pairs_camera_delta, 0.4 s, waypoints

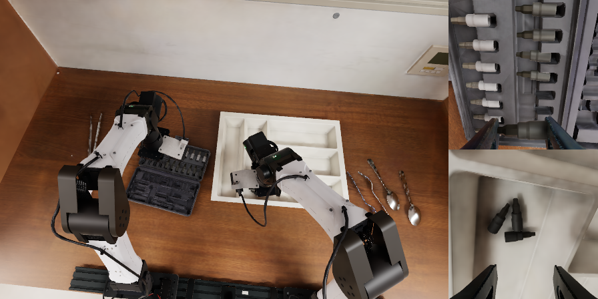R 119 101 804, 3 26 97, -13 -96 26, 42. L -207 11 838, 0 36 93, -24 90 -35, 33. Camera 845, 2 -43 -90

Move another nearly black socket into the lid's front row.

R: position x=+6 y=+6 z=+10 rotation rx=+0.5 ry=+1.5 rz=-1.9 grip=-1 | L: position x=-8 y=+13 z=+20 rotation rx=-2.0 ry=-0.6 rz=+0.3 grip=-6
